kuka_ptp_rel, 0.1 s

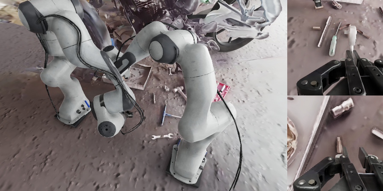R joints 54 37 17 -105 -23 139 -39, 235 210 52, 7 -4 -100, -84 -54 -4, 26. L joints -78 9 -30 -143 41 108 21, 31 39 121, 70 25 -67, 34 -94 0, 7. Camera -437 -309 898, 61 29 -74, 43 -90 1

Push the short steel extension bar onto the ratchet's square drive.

R: PTP_REL {A1 -0.18, A2 0.62, A3 0.01, A4 0.68, A5 -0.20, A6 -0.16, A7 -0.95}
R: GRIP(26.4)
L: GRIP(0.0)
